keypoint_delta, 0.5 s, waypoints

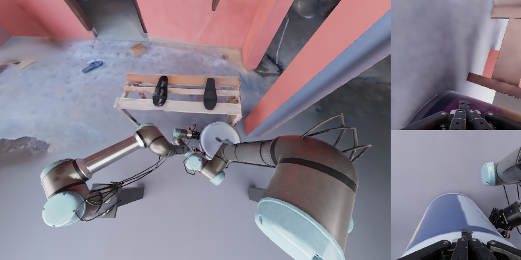R 45 883 169, 18 94 29, -60 -13 79, 1. L 99 1132 398, 89 46 4, 43 -86 29, 0. Camera 1178, 0 92 38, 100 1 0

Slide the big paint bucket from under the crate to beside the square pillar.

R515491506499499504504501497 L501496498503497503499504501
